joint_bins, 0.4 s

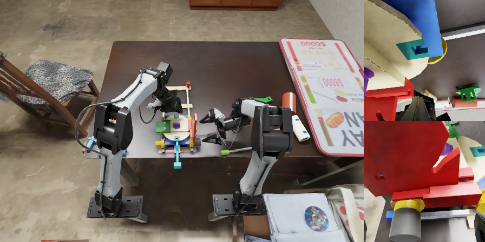R joints -4 112 66 -64 -65 -105, 295 -118 98, -8 92 -39, 99 4 -10, 97. L joints -23 124 110 -68 33 -103, 377 -13 129, -11 -55 -83, 98 -22 2, 0. Camera -98 -2 843, 51 -2 -86, -2 -100 2

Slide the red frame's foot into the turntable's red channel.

128 129 129 127 128 127 254 128 128 128 129 127 128 0
